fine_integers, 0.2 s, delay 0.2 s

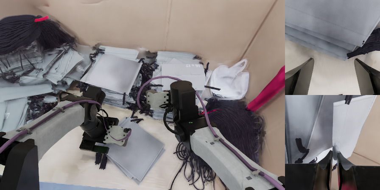R 488 -133 147, 85 2 -52, 52 7 85, 9. L 319 181 21, -6 -22 -97, -99 15 3, 77. Camera 110 -7 705, 52 5 -85, 9 -100 0
48751,-13345,14696,15258,16595,8749,860,31888,18150,2054,19214,-22312,1892,7669

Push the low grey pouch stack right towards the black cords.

48083,-13193,14856,15340,16033,9409,0,31888,17184,2389,19115,-22145,2353,7772
